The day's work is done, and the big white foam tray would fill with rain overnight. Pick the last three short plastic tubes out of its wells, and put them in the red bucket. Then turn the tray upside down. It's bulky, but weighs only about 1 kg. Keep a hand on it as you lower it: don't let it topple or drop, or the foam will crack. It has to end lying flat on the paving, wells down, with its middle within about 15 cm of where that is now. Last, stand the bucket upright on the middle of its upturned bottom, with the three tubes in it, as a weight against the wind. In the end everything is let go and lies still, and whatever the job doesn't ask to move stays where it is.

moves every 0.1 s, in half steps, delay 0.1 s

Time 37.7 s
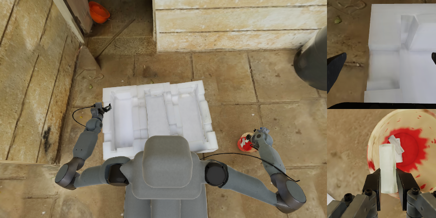C570 R665844311514597520579501439019e637721223 L375835384492561579599499511101e373756239

R558500484498508499490
R527500491
R512498498
hold
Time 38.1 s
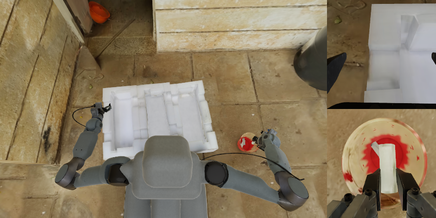C570 R673844308515597518577500436019e639718226 L375835384492561579599499511101e373756239

hold
R502510505
R506522507
R509548506
R512568507e516482584
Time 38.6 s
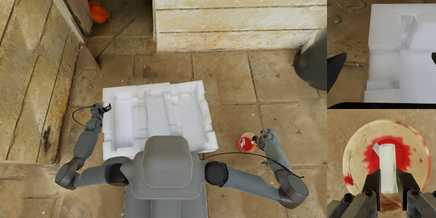C570 R673849311514597519577501436019e640717233 L375835384492561579599499511101e373756239

R514586503e517482614
R516596493
R517598485495498496490
R516596483495498496490
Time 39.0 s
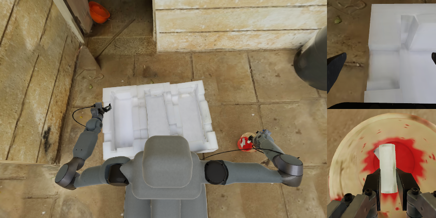C570 R674867314514597521577503436019e641717256 L375835384492561579599499511101e373756239

R512584481494498498490
R512574481495498496490
R512554487e474540576
R507538494e476532559
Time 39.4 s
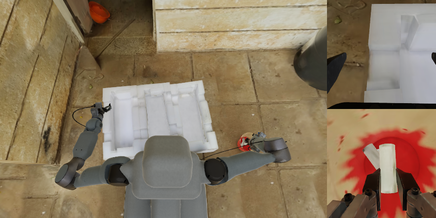C570 R674882312514597519576502436019e638723276 L375835384492561579599499511101e373756239

R509522493
R510514491
R504506495
R494506498
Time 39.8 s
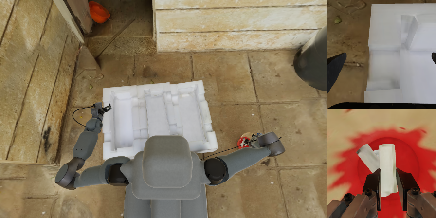C570 R677885311516597519577500436019e635727283 L375835384492561579599499511101e373756239

R492504499
R492504499
R489504500
R489504500
R489504500
R489504500
R489504500499500502528
R489504500499500502528
